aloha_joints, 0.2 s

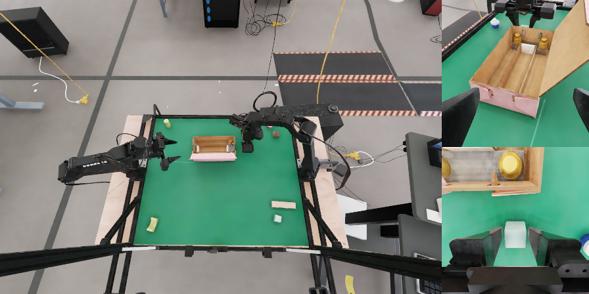R joints -30 118 80 -52 0 149, 188 -137 17, 0 0 -100, 100 1 0, 39. L joints 18 24 16 -16 -2 0, 79 225 154, 29 -86 -42, -95 -32 0, 79. Camera -302 -5 1027, 41 1 -91, 1 -100 -1
[0.313, 0.426, 0.276, -0.287, -0.028, 0.002, 0.99, -0.519, 2.051, 1.393, -0.916, -0.002, 2.603, 0.49]

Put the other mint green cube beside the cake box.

[0.313, 0.426, 0.276, -0.287, -0.028, 0.002, 0.99, -0.516, 2.016, 1.441, -0.999, -0.002, 2.600, 0.50]
